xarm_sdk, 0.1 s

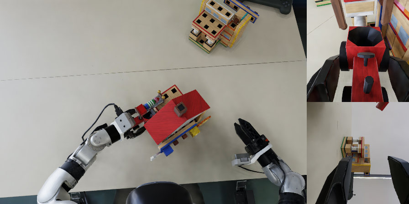R 255 -258 116, 86 51 -2, 2 1 100, 44. L 315 28 46, 47 -82 -32, -88 -47 -8, 54. Camera 69 12 950, 31 -2 -95, -8 -100 0
right.set_servo_cartesian([255.1, -257.5, 115.7, 91.0, -0.1, 120.4])
right.set_gripper_position(449)
left.set_servo_cartesian([315.1, 27.6, 46.2, -165.1, -70.8, -76.1])
left.set_gripper_position(549)

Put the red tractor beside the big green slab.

right.set_servo_cartesian([255.3, -257.7, 115.6, 91.1, 0.0, 120.3])
left.set_servo_cartesian([317.0, 24.9, 42.4, -176.6, -73.7, -62.7])
left.set_gripper_position(412)
